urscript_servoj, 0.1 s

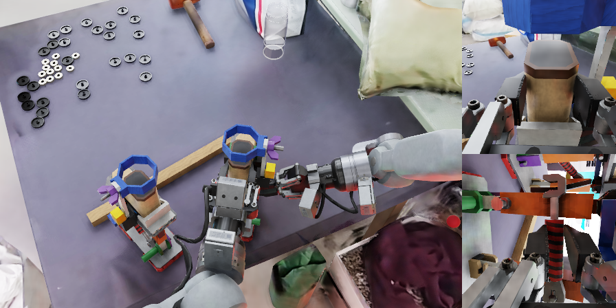R joints 25 46 -125 66 -23 29 60, 535 -196 137, 37 89 -28, 15 24 96, 18. L joints 13 -68 57 -104 -54 4 -48, 536 -163 261, 82 -55 -17, -56 -83 0, 42. Camera 107 52 1030, 50 -23 -84, -42 -91 0
servoj([0.4303, 0.8021, -2.1790, 1.1446, -0.4092, 0.5049, 1.0508]) # right
rq_move(209) # right
servoj([0.2256, -1.1906, 0.9872, -1.8132, -0.9418, 0.0759, -0.8308]) # left
rq_move(146) # left

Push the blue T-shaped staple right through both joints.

servoj([0.3962, 0.8273, -2.1725, 1.0688, -0.4559, 0.5533, 1.1297]) # right
rq_move(249) # right
servoj([0.2256, -1.1889, 0.9867, -1.8133, -0.9422, 0.0747, -0.8282]) # left
rq_move(181) # left
